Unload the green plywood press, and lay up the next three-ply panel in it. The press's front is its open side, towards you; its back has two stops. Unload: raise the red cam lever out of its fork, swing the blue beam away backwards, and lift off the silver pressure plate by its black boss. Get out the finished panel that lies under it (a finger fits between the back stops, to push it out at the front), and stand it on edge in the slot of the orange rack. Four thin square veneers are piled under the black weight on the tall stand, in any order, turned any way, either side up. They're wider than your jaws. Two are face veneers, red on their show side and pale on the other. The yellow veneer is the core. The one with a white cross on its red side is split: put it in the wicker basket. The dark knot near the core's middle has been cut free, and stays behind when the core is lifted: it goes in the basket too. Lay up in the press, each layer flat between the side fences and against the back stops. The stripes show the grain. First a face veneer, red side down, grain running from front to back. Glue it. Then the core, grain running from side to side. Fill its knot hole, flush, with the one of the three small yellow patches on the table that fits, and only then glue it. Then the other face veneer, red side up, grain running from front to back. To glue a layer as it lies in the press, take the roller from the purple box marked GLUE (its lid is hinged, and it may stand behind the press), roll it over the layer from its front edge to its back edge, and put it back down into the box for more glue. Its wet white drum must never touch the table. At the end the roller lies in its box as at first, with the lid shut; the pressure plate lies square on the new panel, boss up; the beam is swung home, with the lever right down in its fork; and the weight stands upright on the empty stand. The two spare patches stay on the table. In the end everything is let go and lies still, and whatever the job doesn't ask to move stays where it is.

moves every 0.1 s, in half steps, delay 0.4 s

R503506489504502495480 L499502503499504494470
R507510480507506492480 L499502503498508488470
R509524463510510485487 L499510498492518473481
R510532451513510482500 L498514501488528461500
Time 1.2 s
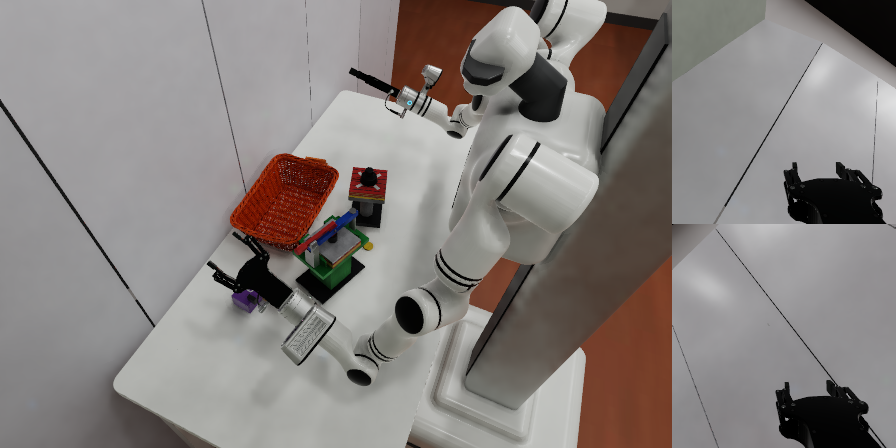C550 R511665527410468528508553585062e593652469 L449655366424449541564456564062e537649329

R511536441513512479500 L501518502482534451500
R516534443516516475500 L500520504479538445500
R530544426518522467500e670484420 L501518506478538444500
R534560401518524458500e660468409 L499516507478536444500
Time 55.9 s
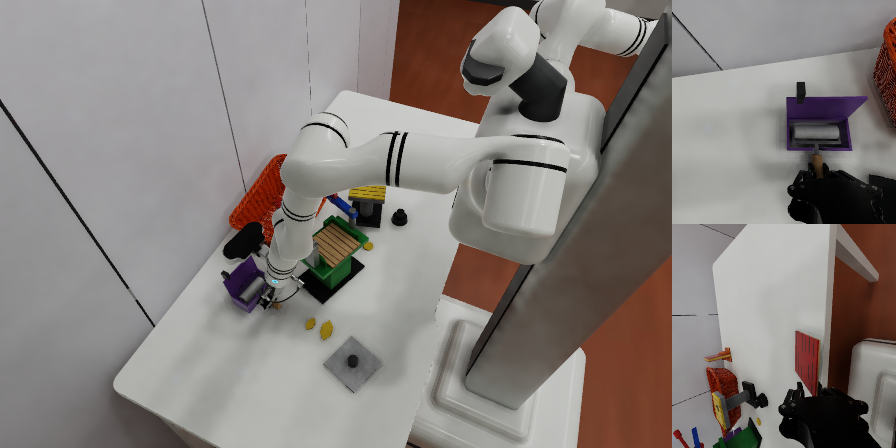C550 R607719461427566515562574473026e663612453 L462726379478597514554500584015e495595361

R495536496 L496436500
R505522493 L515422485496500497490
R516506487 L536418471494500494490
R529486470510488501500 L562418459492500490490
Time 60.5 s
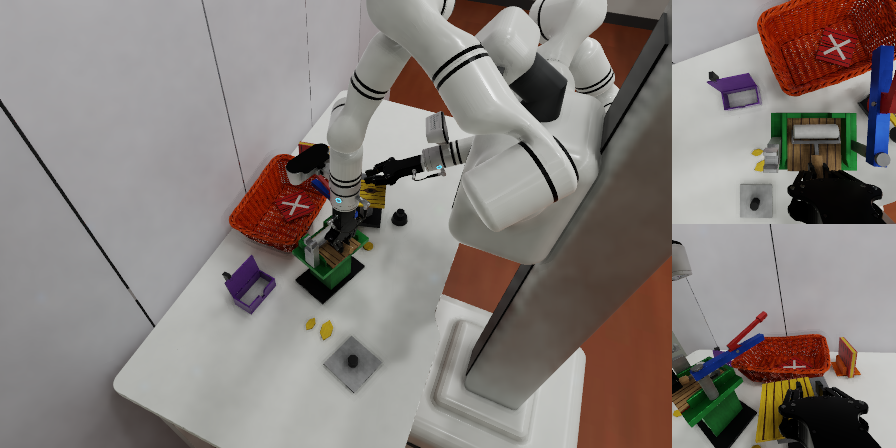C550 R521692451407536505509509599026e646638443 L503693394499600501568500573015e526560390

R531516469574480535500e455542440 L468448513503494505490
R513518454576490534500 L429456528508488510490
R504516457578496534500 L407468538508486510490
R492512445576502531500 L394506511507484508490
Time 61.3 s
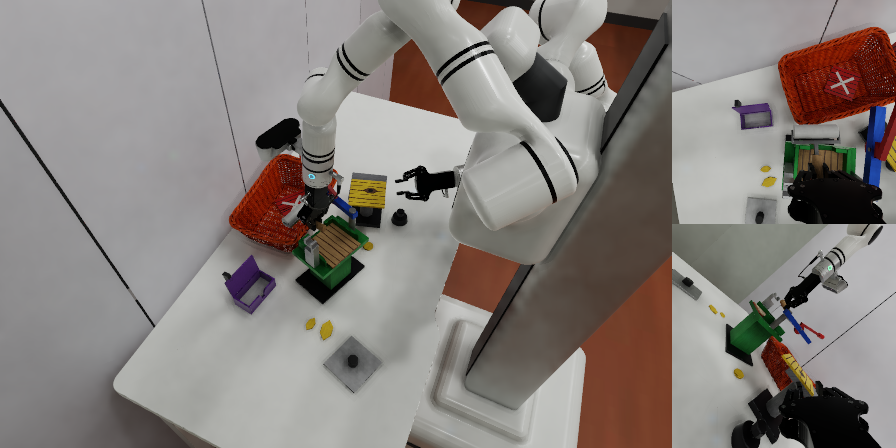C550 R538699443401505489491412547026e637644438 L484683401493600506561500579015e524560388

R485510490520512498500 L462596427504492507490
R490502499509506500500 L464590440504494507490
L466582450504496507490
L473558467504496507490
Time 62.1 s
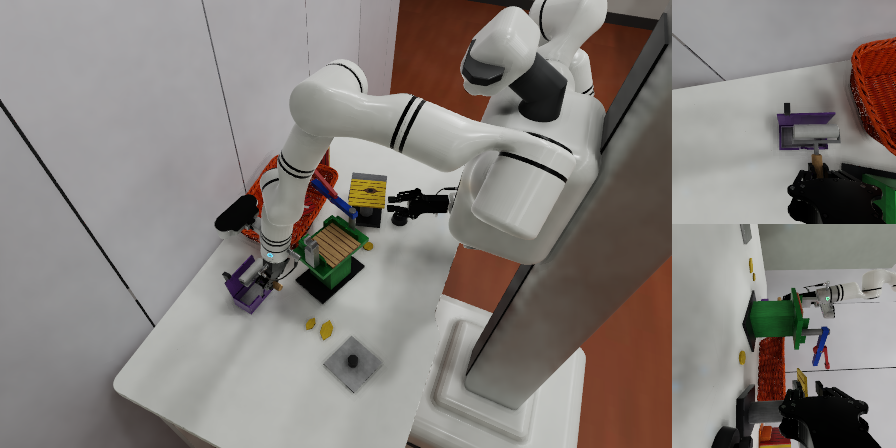C550 R532699433400500500500400500026e630648434 L463714380484598511554500584014e499582371

hold
hold
hold
hold
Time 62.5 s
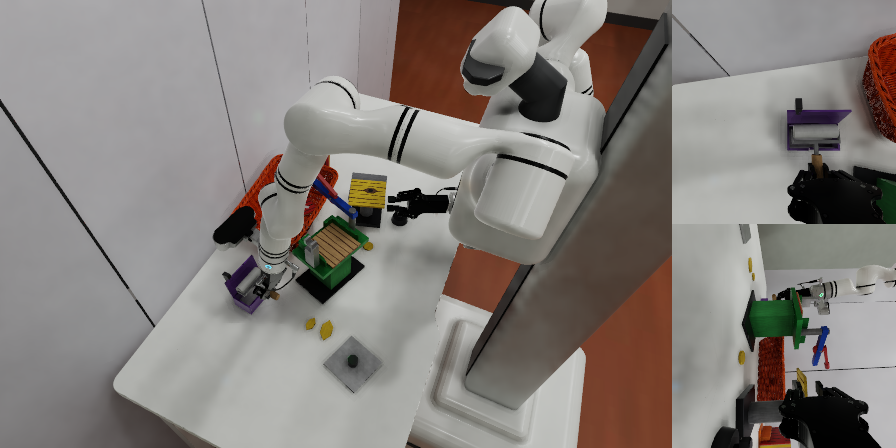C550 R532699433400500501500400500026e630648436 L462716378483598511554500584014e498585368

hold
hold
hold
R492500498500502500500 L504510498
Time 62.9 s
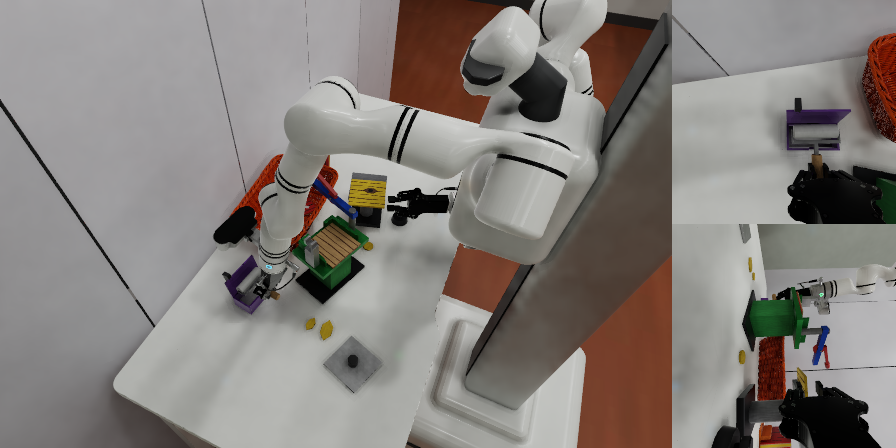C550 R532699433400500501500400500026e630648436 L462716379483598511554500584015e498585368

R483502498 L509520495
R474500498 L509528495
R469498501 L503532496
R470496500 L502534499
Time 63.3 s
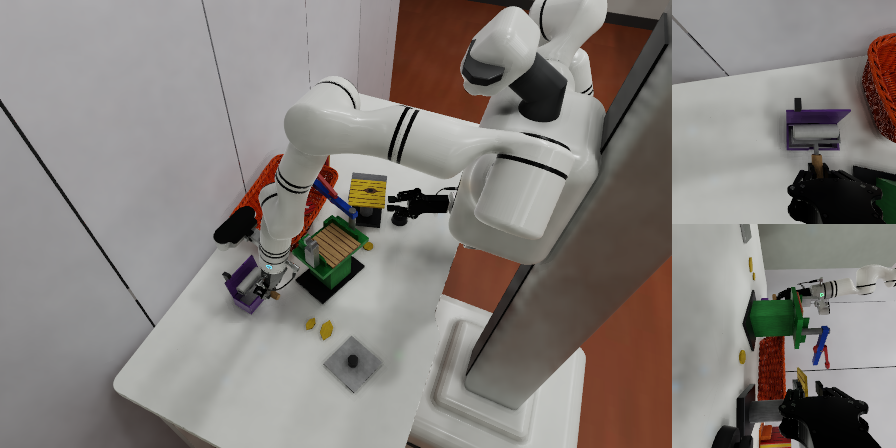C550 R532700433400500501500400500026e630648436 L462717379483598511554500584015e497586368

R475496500 L505536497
R487496501501502502474 L504526498
R493496499501502502474 L504516498
R497496499498500501486 L502506499
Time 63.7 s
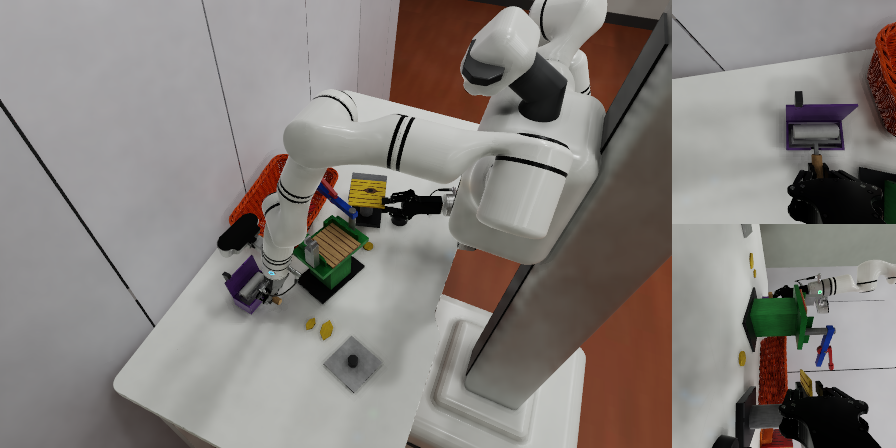C550 R527700433400500501500400500026e628649436 L463723378483598512554500584015e497591367

hold
R500494500 L499500498500500500518
R500486500 L499500498500500500518
R502480499 L501488497500500500514
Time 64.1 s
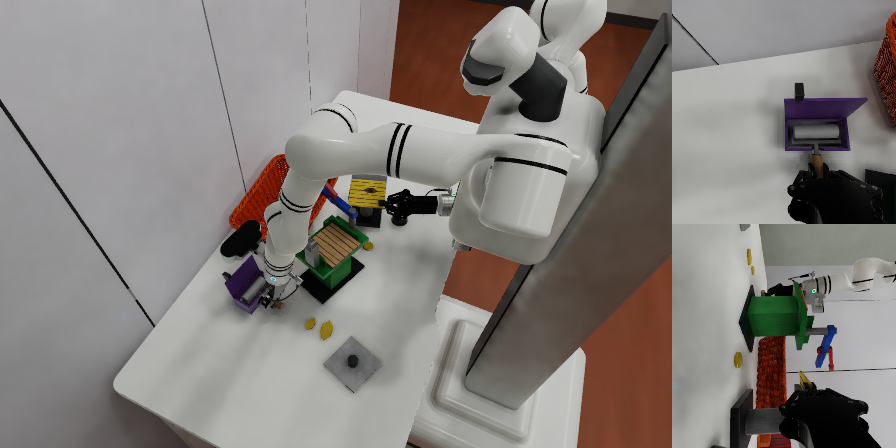C550 R525700433400500502500400500005e628649437 L464726378483598512554499584015e497594367

R503478501e528488514 L503476496
R519476464503486496496e543482529 L519452485497504499500
R536478430504472495496 L535436472495508496500
R552488405506460494496 L553426459493512492515
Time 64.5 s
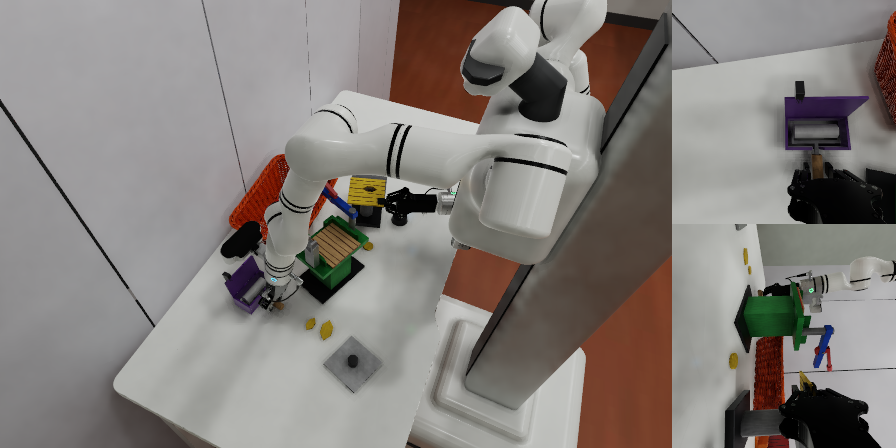C550 R524697433400499502501400500005e631648438 L464726378483598511554499584030e497592366

R557490396509456495496 L564420451492516490515
R551490390509452500496 L579420456491516489509
R544490385508448502496 L579420461492516490500
R502492392505442504496 L576430481493514492500
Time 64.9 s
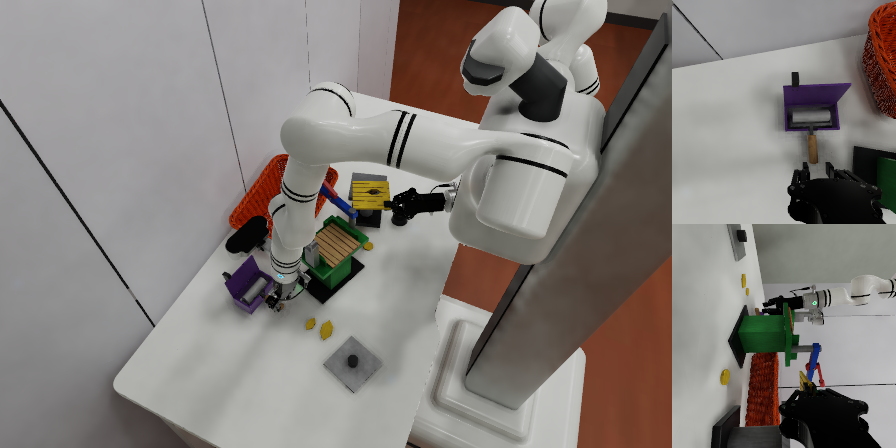C550 R530692419401501484499400498005e637645444 L472715371488599508558500581036e497581364

R467496395499438503496 L569438489493510492500
R437504423496444502496 L548458501495508496500
R426510440493450499496 L530474501496506497500
R438506463494468501496e380524523 L512486500
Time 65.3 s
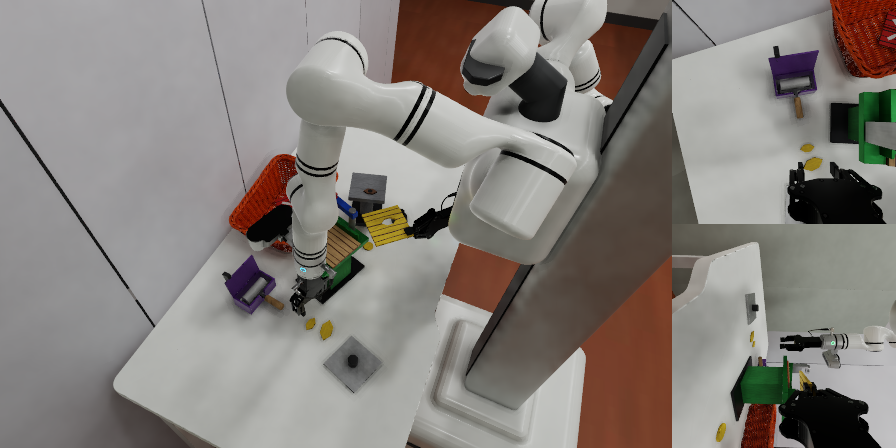C550 R538691396414503449500400494005e634645455 L490700363497600503566500575044e501565362

R459492475495480503496e421512502 L503496501
R486492483496488500496
R492492493
R500492496
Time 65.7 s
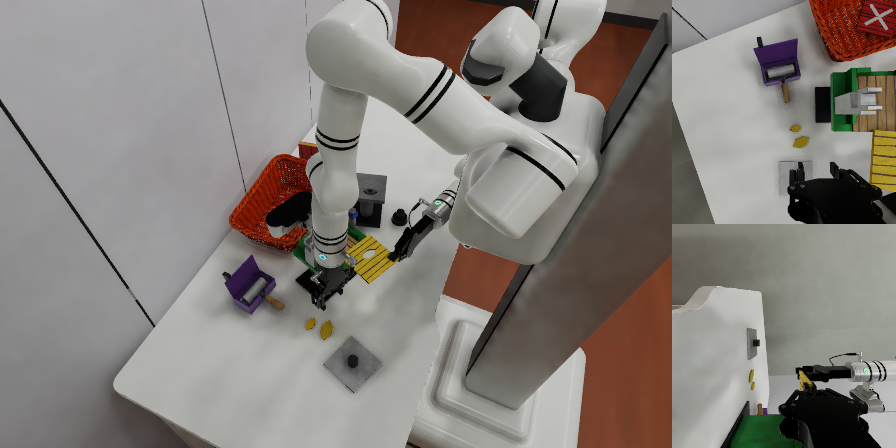C550 R525694385435502424500400498005e614652468 L498694363500600500570500572044e506558365

R500494496
R499496498
hold
R499496498
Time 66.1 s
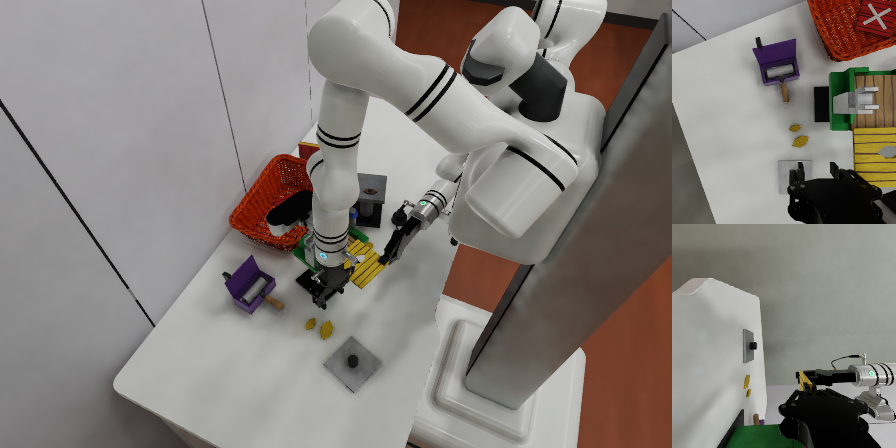C550 R523693383439501421500400499005e606653468 L498694363500600500570500572044e506558365

hold
R495500507499502503496
R488504516
R476506527
R469504531
R467504532
R470502528
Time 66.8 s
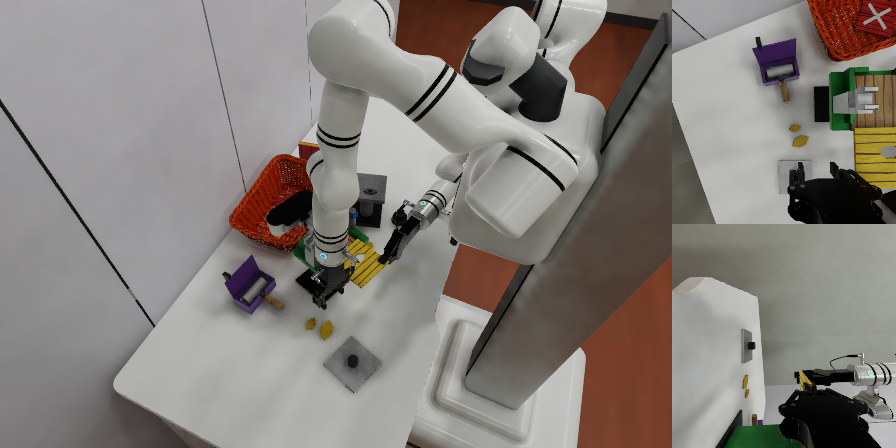C550 R521694385438500421501400500005e604653468 L498694362500600500570500572044e506558366

R475500521
R481500515
R490500508
R496500502
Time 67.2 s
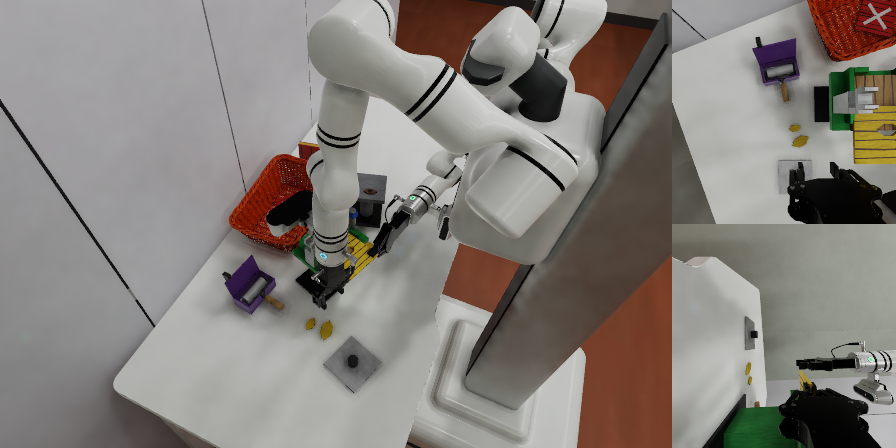C550 R516695391438500422500400500005e600653469 L498694362500600500570500572044e506558366

R499498498500502500518
R500498500500502500518
R499502503501500502514
R500504504
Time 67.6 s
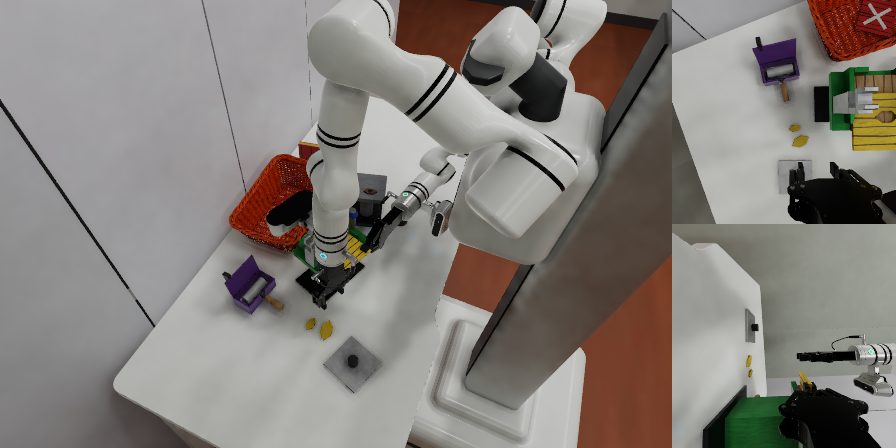C550 R514695392438500421501400500005e597653469 L498694362500600500570500572044e506558366

hold
hold
R501504502
R508504510 L509500509
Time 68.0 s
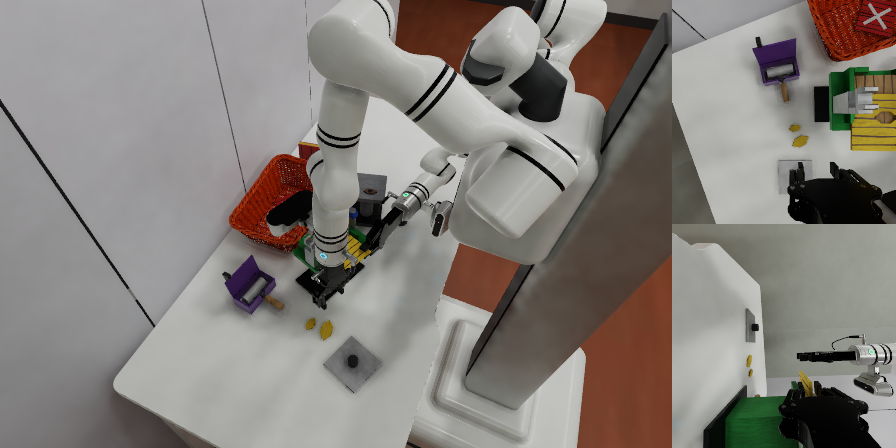C550 R514696393438499422501400500022e597653469 L498694362500600500570500572044e506558366

R515502519 L517502518
R533500539500500496500 L540506544
R548498554498498492500 L553508560
R565504576493498479500 L571512575
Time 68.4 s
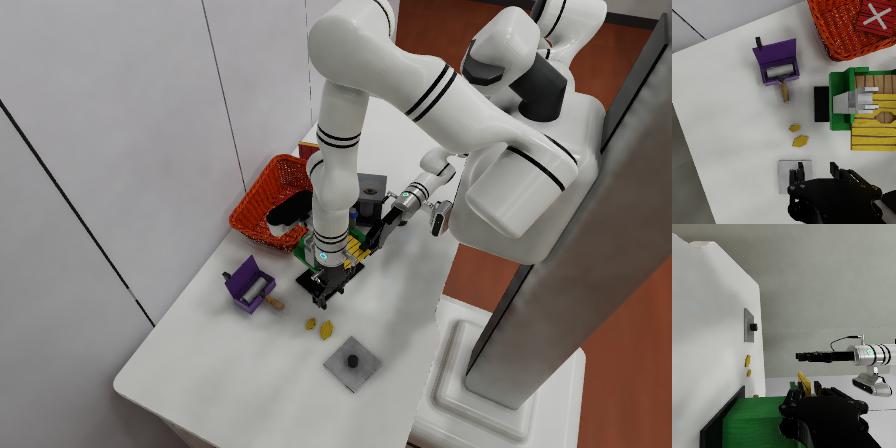C550 R514695393438499422502400500022e598652470 L498694363500600500569500572044e507558367

R576502588487496468500 L574514580
R562504596484502447500 L543508561
R543508598484506426500 L501504538
R520508585488514420500 L476500531
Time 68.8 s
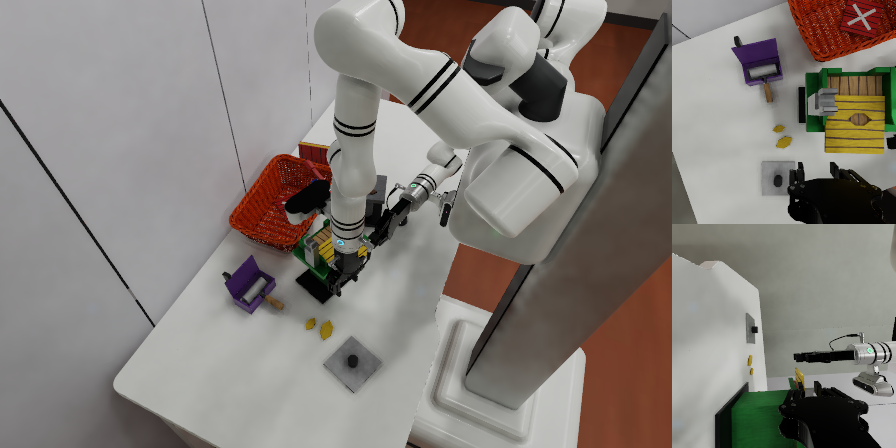C550 R525694404439501421491401506022e606647481 L510696377500600500569500573044e512559376

R503508571494522419500e518404582 L482500526
R494502556495528421500e500404571 L482500521
R492502552499530423500 L484500520
R488502548500536425500 L487500514
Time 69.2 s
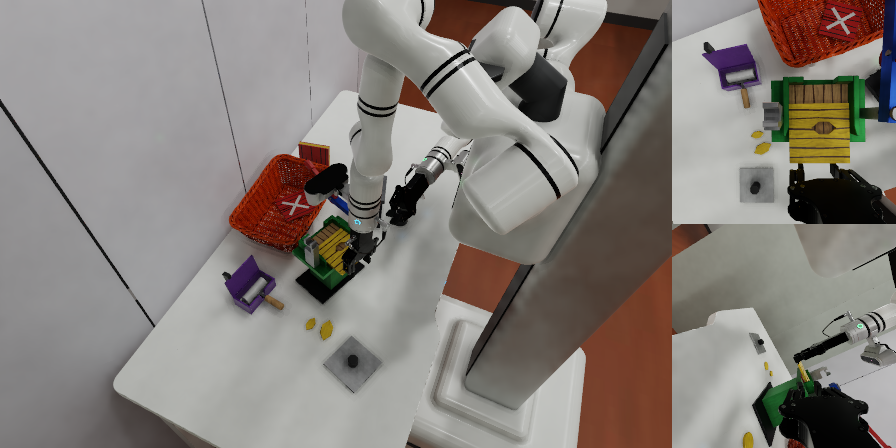C550 R532694420440523423442421522022e612633497 L511697386500600500569500572044e520561386

R481498545503540427500 L490500510
R485496538505544431500 L497500504
R479490537508546436500
R482492530510552440500 L505496493502504499500
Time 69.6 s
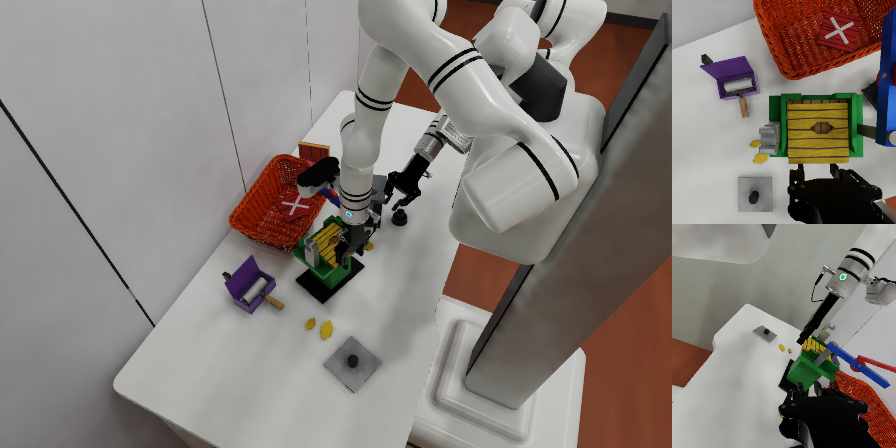C550 R530694428444550434417461541022e607616508 L508697389500600500569500572044e524562390

R481490527514554442500 L511492483502506499500
R487488518513556445500e382444460 L499510448507536492500
R485484515515556448500 L482530423512570484500
R487486514519558451500 L458546416518576488479
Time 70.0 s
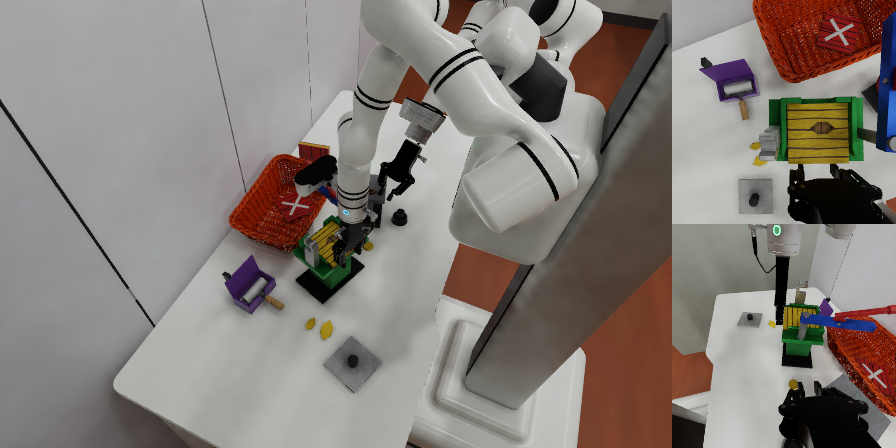C550 R528694435456578455429500570022e587599510 L508697389500600500571500571044e521563387

R487486514522562453500e403484428 L448556431527582492479
R493488508522554461500e422500429 L437558444531580499487
R501492506519548464500 L432558451532580505500
R501494502514532476500 L439552460530572509500
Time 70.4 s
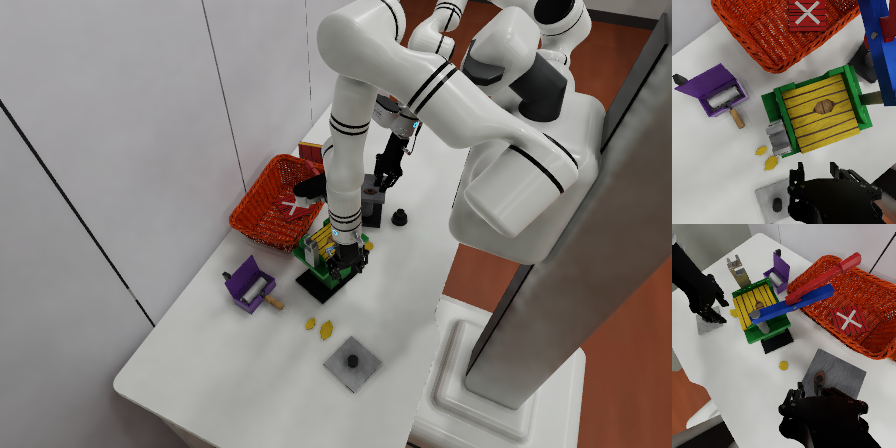C550 R526692441477595480472513595022e566590502 L505702377509599506594489531038e506566370

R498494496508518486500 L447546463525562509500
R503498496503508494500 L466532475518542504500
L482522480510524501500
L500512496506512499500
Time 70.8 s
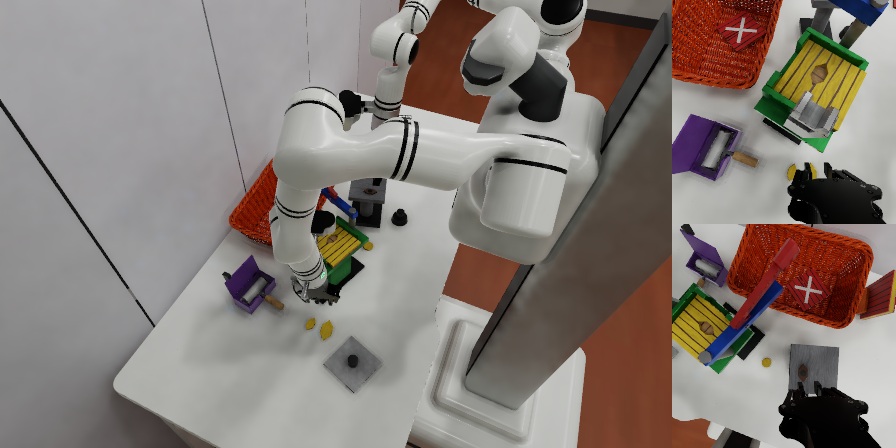C550 R524691444497600499509501600022e553588490 L491713368514596522594493468025e493580345

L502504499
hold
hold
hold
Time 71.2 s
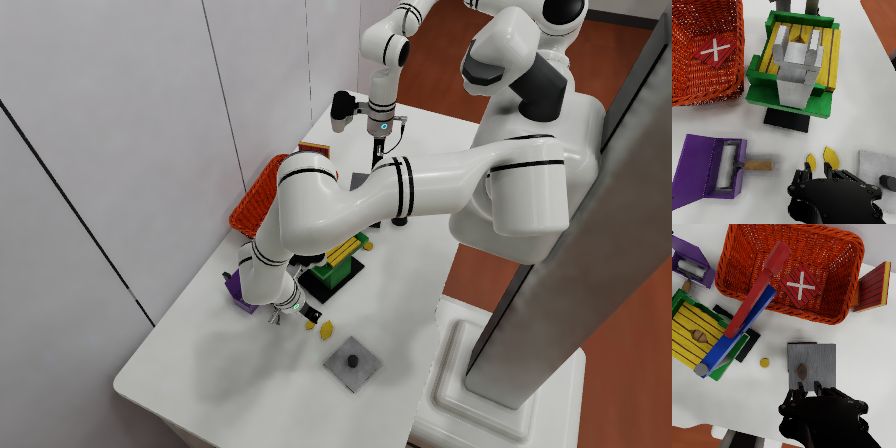C550 R525690444500600501512499599022e550588487 L485718365517595527585499448025e492590335

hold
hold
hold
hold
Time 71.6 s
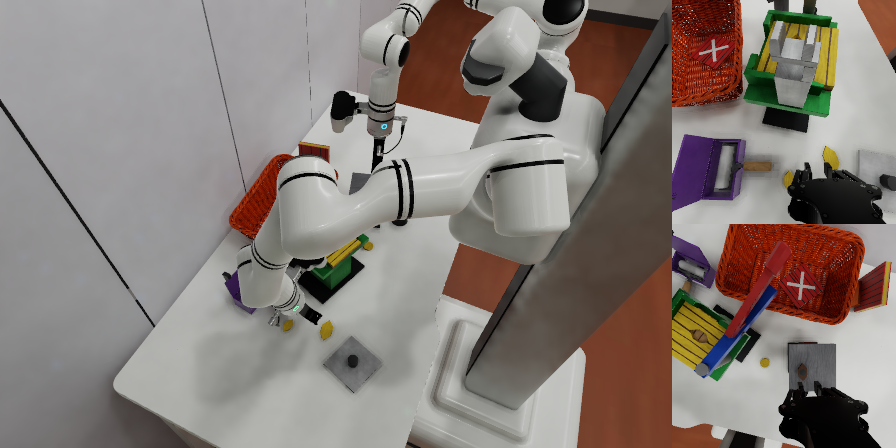C550 R525690444500600501512499599022e550588487 L485718365518594528585499448025e492591335

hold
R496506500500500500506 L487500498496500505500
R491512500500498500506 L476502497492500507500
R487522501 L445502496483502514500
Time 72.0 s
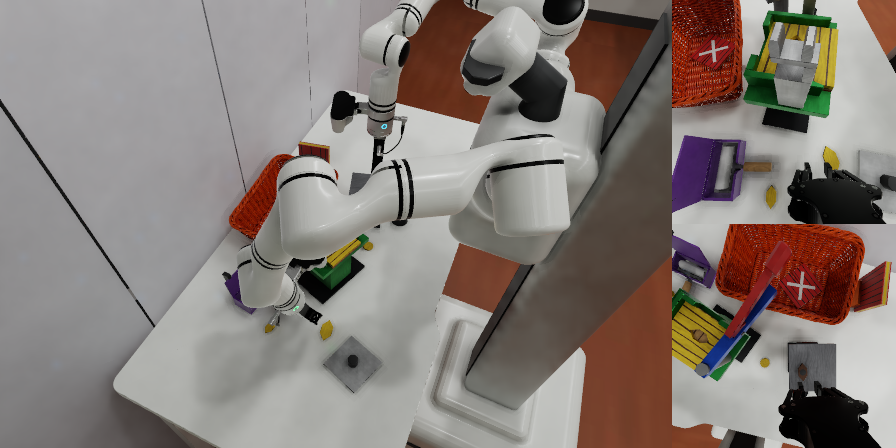C550 R525690444500600501512499599022e550588486 L485718365518594528585499447025e492591335

R485530502 L424504494476504518500
R491532500 L411500501472506520500
R500532500 L417502503471506518500
R503528501e504532503 L443502509481506511500
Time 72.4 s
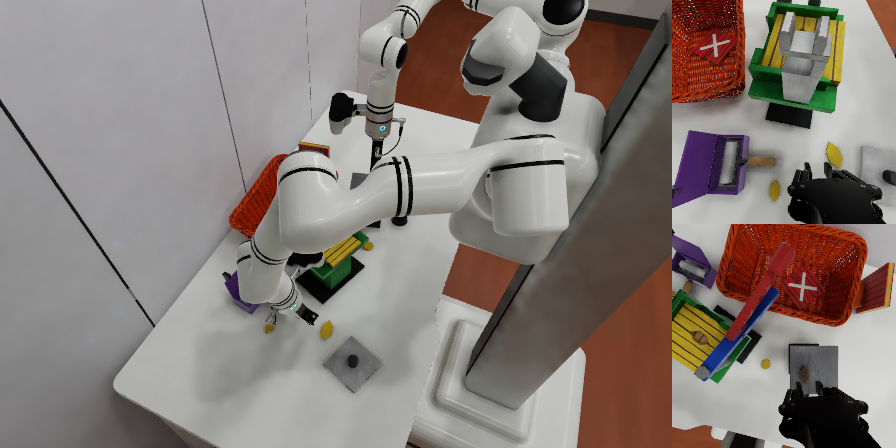C550 R522693443500600500512500599027e549590486 L478718363511598519586500448025e492590342

R501522502e505532504 L467502507488506507500
R501514502 L490502499494502501500
R502506504 L497500504
R501500502500498500484
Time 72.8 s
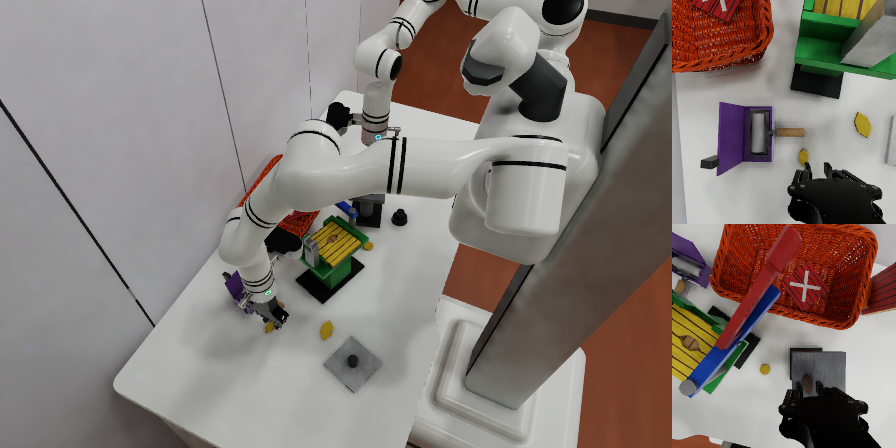C550 R522698443500600500512500599027e549593485 L463719363501600503584501446025e493591353

R499500503500498500484
R499500503500500500490
R499500503500500500495
R499500503500500500495
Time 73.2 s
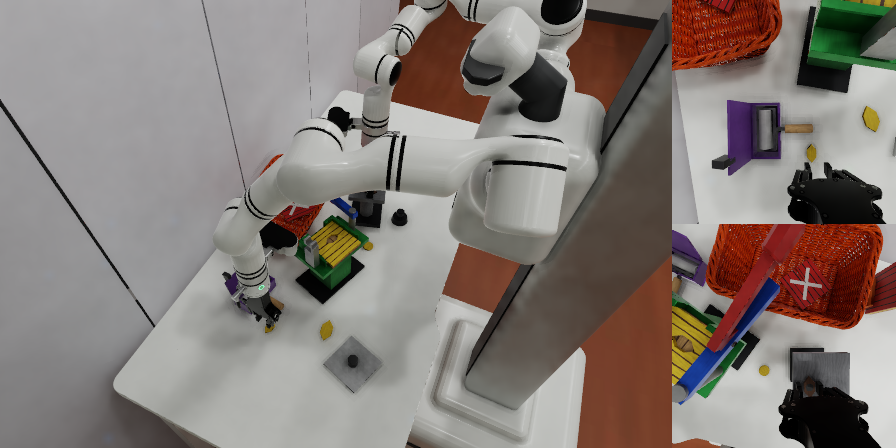C550 R522700443500600500511500599019e549597485 L462719362500600500584500445025e494593356

R499500503500500500495
R499500503500500500505
hold
hold
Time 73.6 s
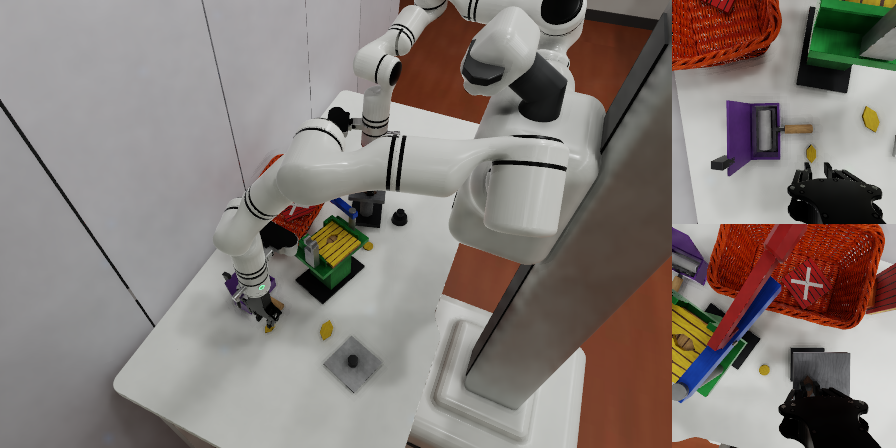C550 R522700443500600500511500599016e549597485 L462719363501600500584500446025e494593356

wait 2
L501508502
L503514505
L508524507500502500500
L509530511
L507532508
L504532503
L504526498
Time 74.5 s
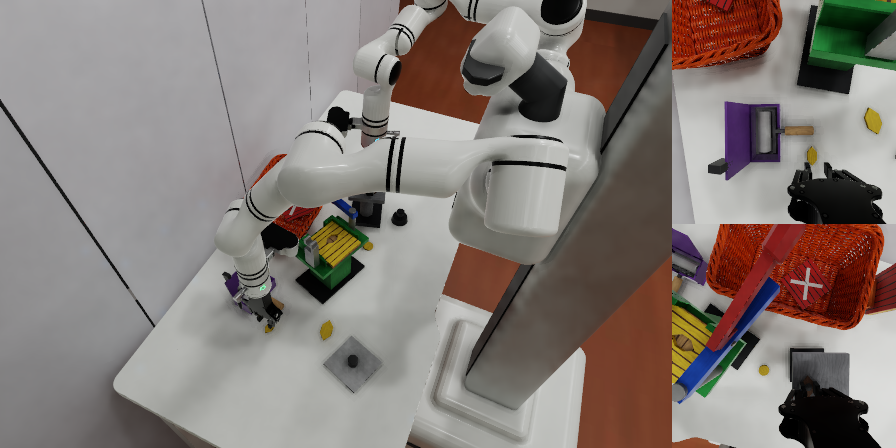C550 R522700443500600500511500599016e549597485 L462721363500600500584500445025e494596356

L504522500
L501512502
L503506501
L502500499498500501486
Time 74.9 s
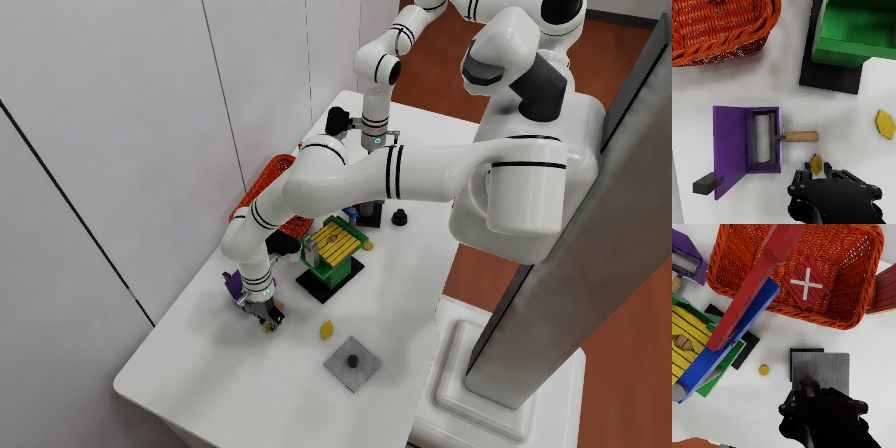C550 R522700443500600500511500599016e549597485 L463727364500600500584500445025e495601357

L502500499498500501486
L500500500500502500491
L496498500500502500495
L499500498500500500495
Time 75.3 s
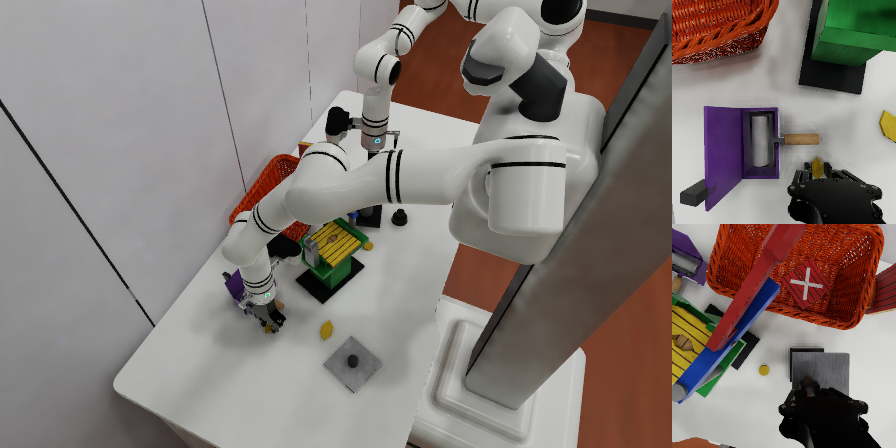C550 R522700443500600500511500599016e549597485 L463729364500600500584500446020e495603357

L502502499500500500495
L500500500500500500505
hold
hold
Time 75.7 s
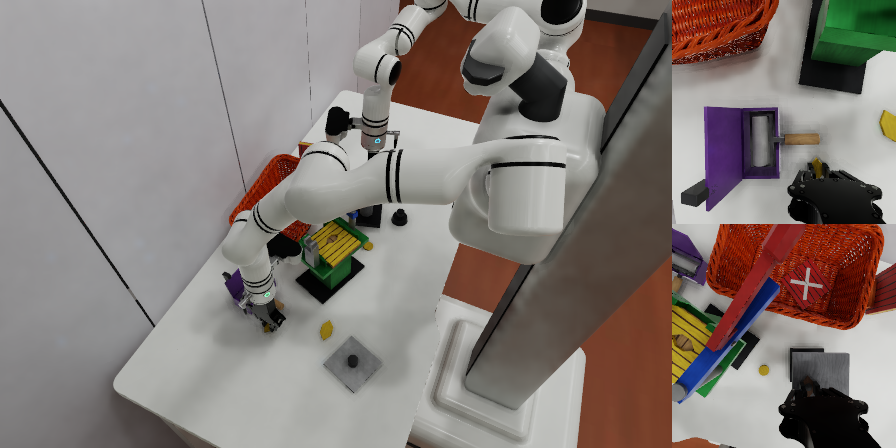C550 R522700443500600500511500599016e549597485 L463729364500600500583500445017e495603357

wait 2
R500494500 L500494500
R500486500 L500488500
R469474510502500508500 L500450521502502499500
R439466522502498517500 L498416542503504496500
R407480535505498525500 L496396566503506496500
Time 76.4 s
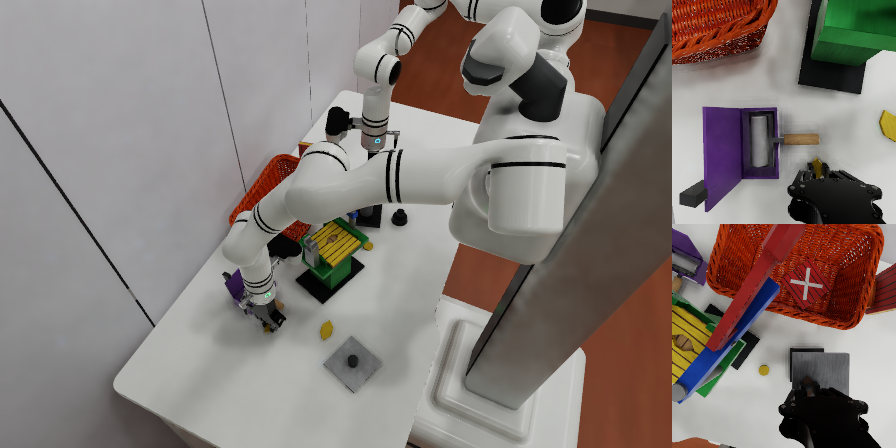C550 R522700444500600500511500599016e549596486 L463729364501600500583499445017e495601357

R390496540504498528500 L501394577503508496500
R388516541505498529500 L513400586500508496500
R393532538505498529500e504546498 L518404591501506497500
R403554526504500528500e501566490 L533410594501508497500
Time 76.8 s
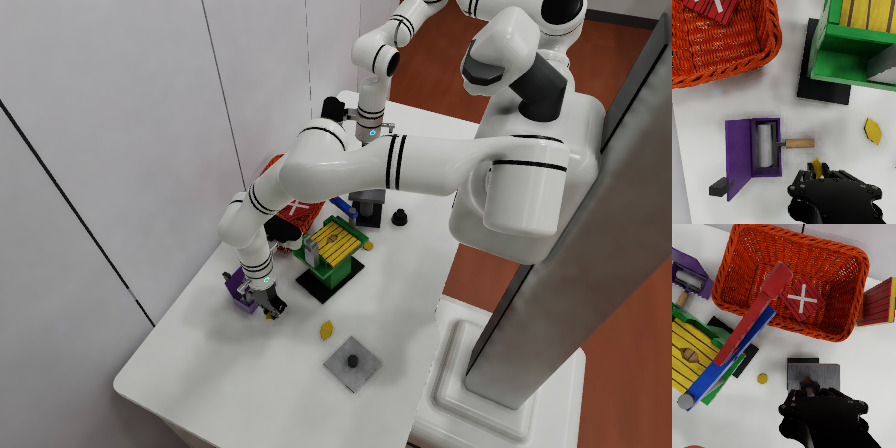C550 R511695448490600502510499599016e550595486 L464715371503600501582497443016e495591361

R410570520502504524500 L541416591499508498500
R428582510500504521500 L568436577501512502500
R437584503497506520500 L593456561503514505500
R464572493497504511500 L594486526502514508500
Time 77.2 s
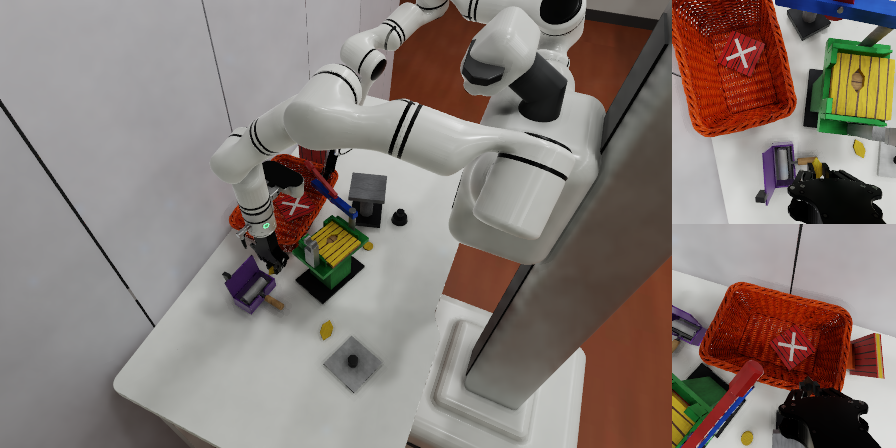C550 R487700457468595506510497599016e550601485 L469696388507600500580495440016e500577370

R484556488 L581508506501512511500
R492538486e505538477 L560514489499508507500
R497532490e506532483 L534510495499506507500
R502520492 L512504500
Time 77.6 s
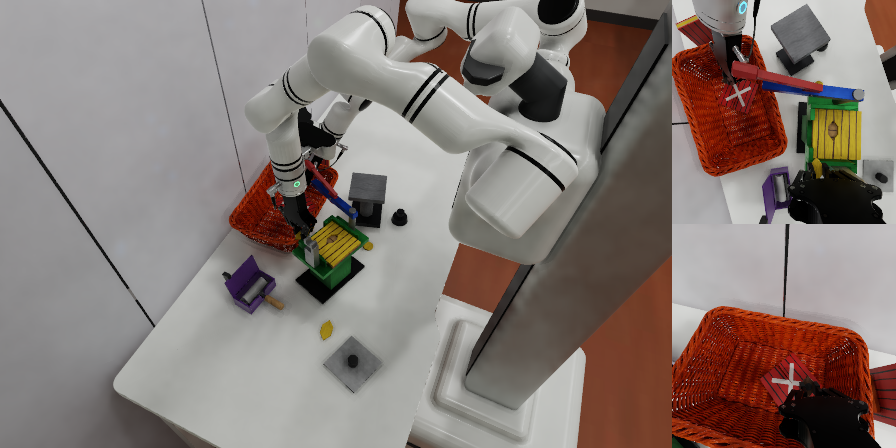C550 R474715461457590508516499599016e550613480 L485687400504600501574498433016e509565377

R502508492
R500500491498498501514
R500500491498498501514
R500500496500500500510
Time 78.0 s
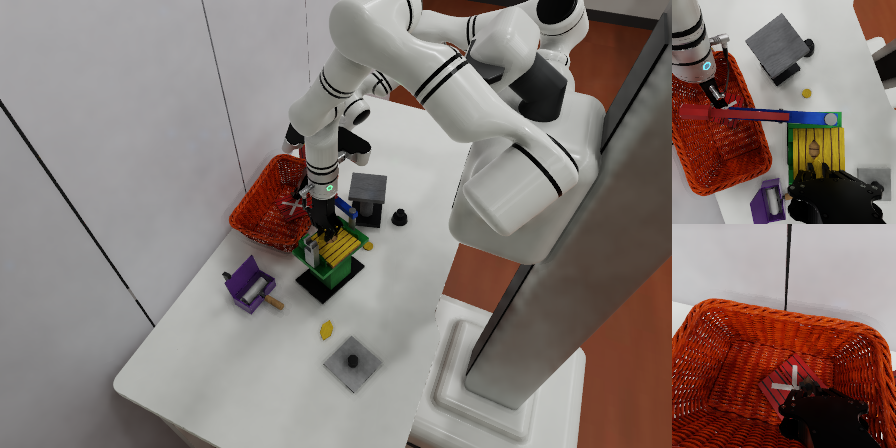C550 R473721461457590508515499599016e551619476 L495690398500600500572499430016e514560380

hold
hold
R500502496
hold
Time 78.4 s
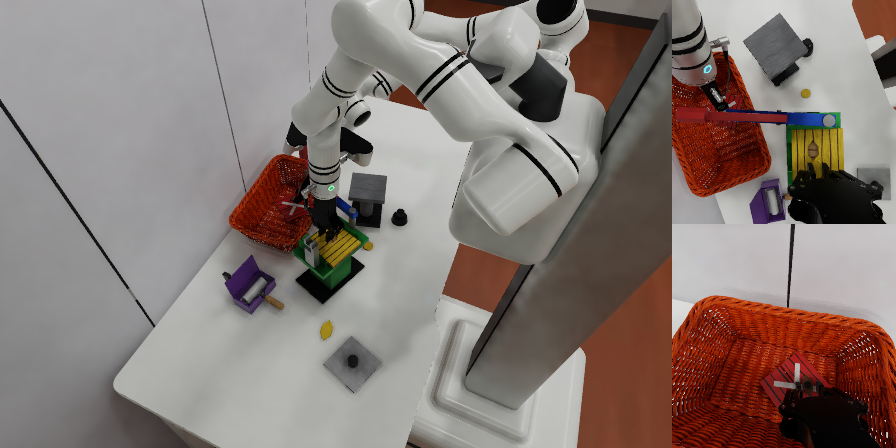C550 R473722460457590507515500599029e551620476 L495690398500600500572500430016e515560381

hold
hold
hold
hold
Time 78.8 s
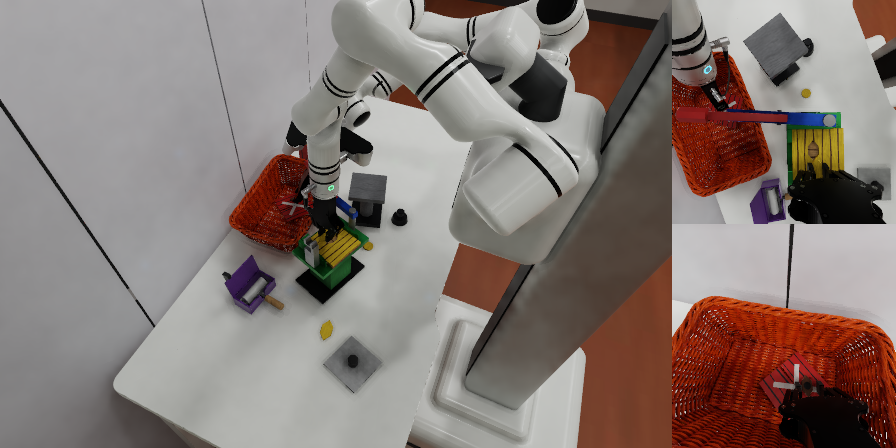C550 R473722460457590507515499599029e551619477 L494690398500600500572500430016e515560381

R507488501496502502505 L506506503
R515476503493504504505 L512510509
R535450517488512507500 L521516513
R551430527484518509500 L527520519501500497500
R572420536477522513500 L520516512
R590422544474526515500 L506512503
R613444552474528515500 L500512500
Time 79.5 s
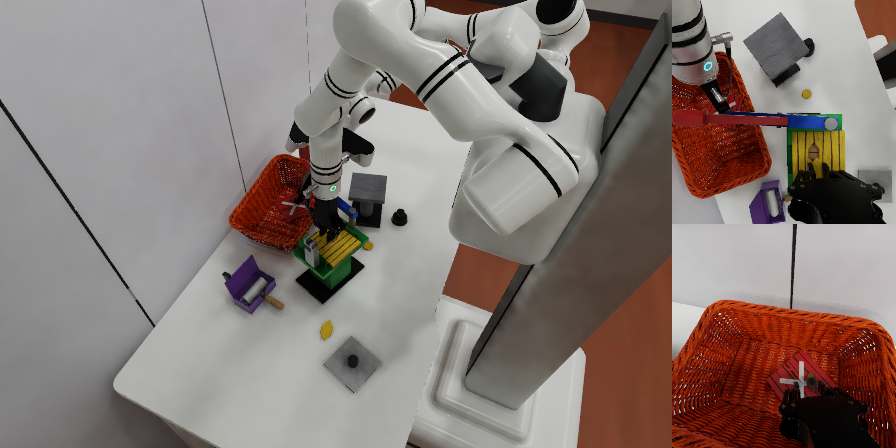C550 R476716457455589502518507598034e556617484 L496691400499600500572500431016e516561382

R621462550472528515500e678516571 L502512499
R634484540469528515500e702530539 L502506499
R639498533468530513500
R647510522472534511500 L502502499500500500514
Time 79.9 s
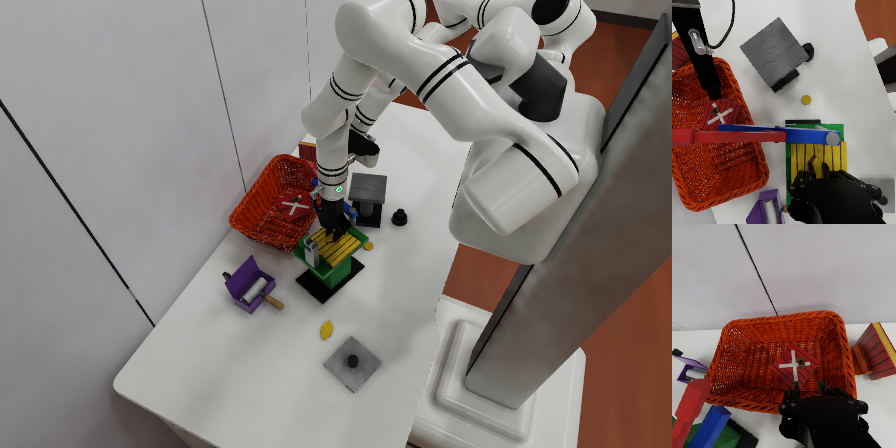C550 R493700460444583493532529590034e577614501 L498694401500600500572500431016e516563384

R645506511472536511500 L502502499500500500508
R647504497471538509500 L499500503
R646502490472540507500 L495500507
R644504484474544503500 L493500508
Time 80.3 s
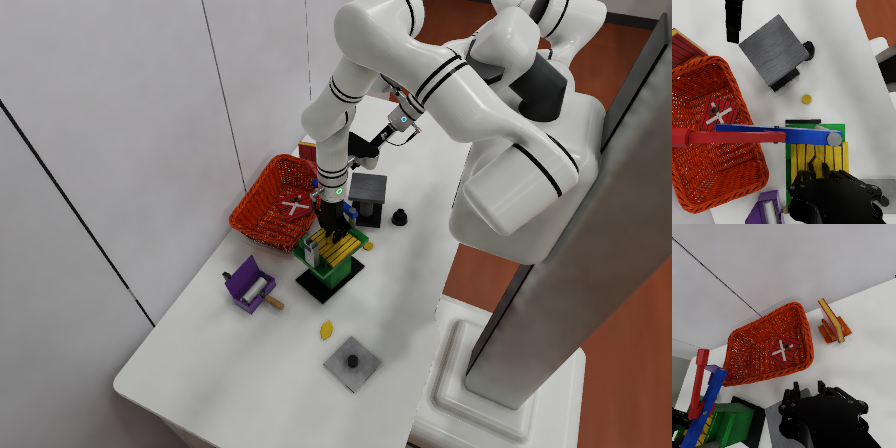C550 R518696465433573488543552574034e616617503 L498695401500600500572500431019e516564384

R642504483476548502500 L494500506
R640512480479550503500 L499496498
R640520480482552501500 L508492493
R633530481486552499500 L506494494
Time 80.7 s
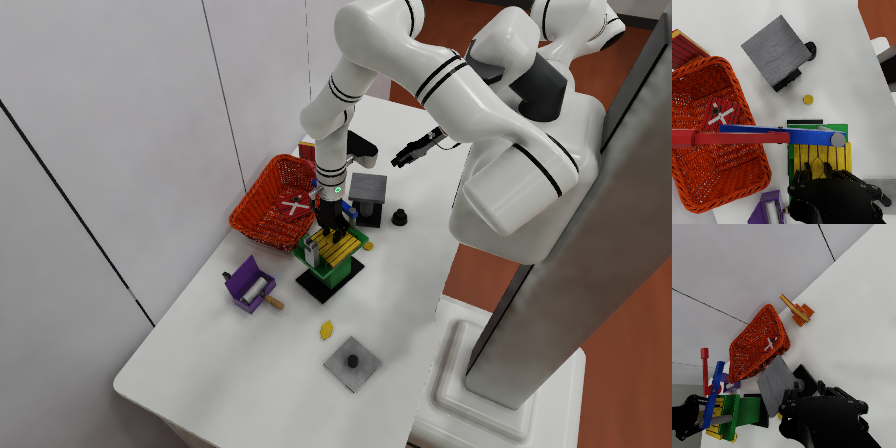C550 R546695463425566493555568549034e652612478 L497695403500600500572500431025e516564385

R628536484487552498500 L498496501
R621548488490550499500 L498498501500500500475
R616554491494548501500 L498498501500500500475
R607566496495548503500 L498504501500500500487
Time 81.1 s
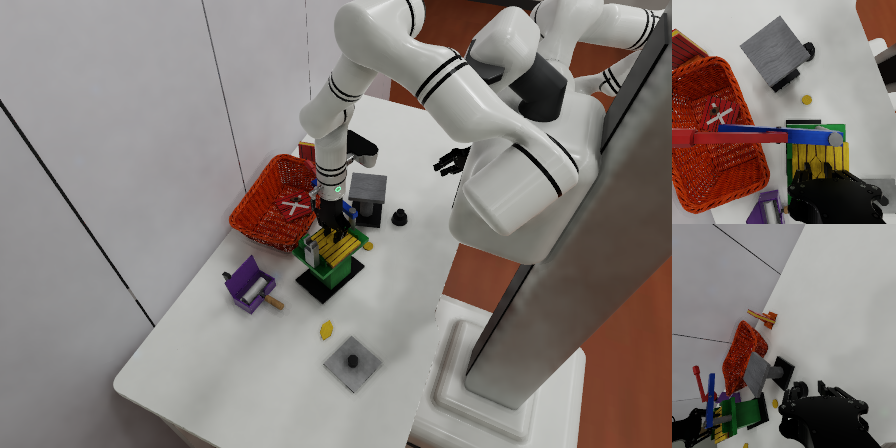C550 R574699459425565511566573519034e664602443 L498694402501600500572499431025e516563384

R598572500497548504500 L500510500
R578570505499542503500e455580461 L502514499
R561566507500538504500 L502514499
R537546505501526506500 L500496500
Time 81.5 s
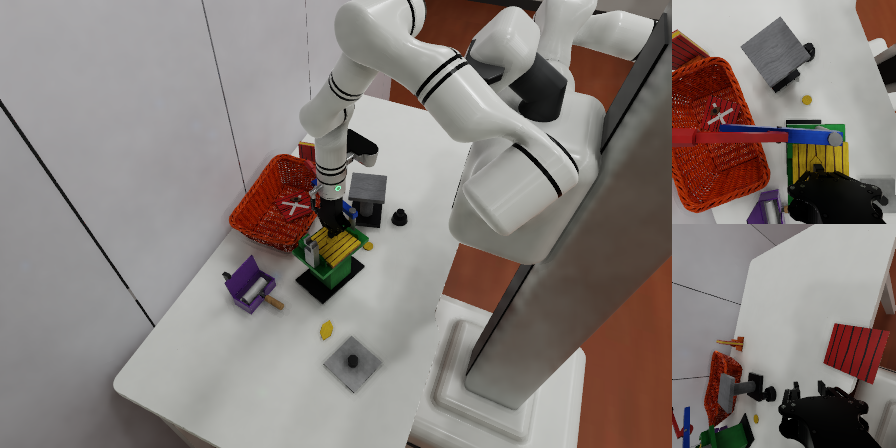C550 R599712456433567532568573491034e659604424 L498694402501600500572499431000e516563384

R519530505500516504500 L502480499
R502510508502506504500 L484458495501478502500
R499502503 L466446492502454504500
R497498504 L436454492504428507533
